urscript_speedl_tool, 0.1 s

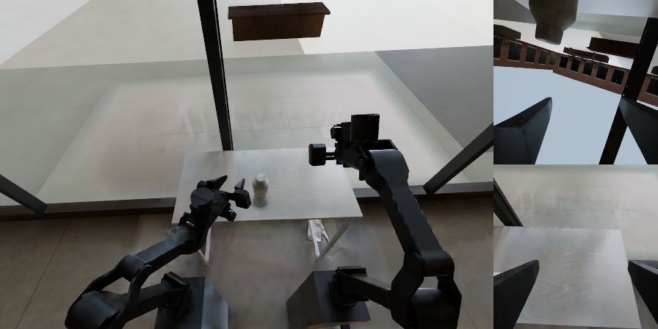R 253 505 458, -4 65 76, 100 0 5, 86. L -63 608 424, 44 17 88, -89 24 39, 67. Camera 845, -2 78 63, 100 3 0

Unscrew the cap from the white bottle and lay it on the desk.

speedl(in_tool([0.000, 0.000, 0.000, 0.00, 0.00, 0.00]), a=5) # right
rq_move(0) # right
speedl(in_tool([0.037, -0.040, 0.025, 0.15, -0.12, 0.22]), a=5) # left
rq_move(54) # left
